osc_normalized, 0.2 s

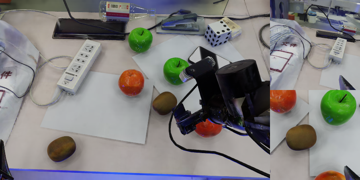R 317 -164 121, 58 25 -77, 41 -91 2, 84. L 243 291 163, 99 -5 -12, -4 -99 10, 84. Camera 75 -2 602, 52 -5 -85, -10 -99 0

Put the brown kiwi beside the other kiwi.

[0.017, 0.032, -0.007, -0.005, 0.019, 0.012, -1.00, 0.000, 0.000, 0.000, 0.000, 0.000, 0.000, -1.00]
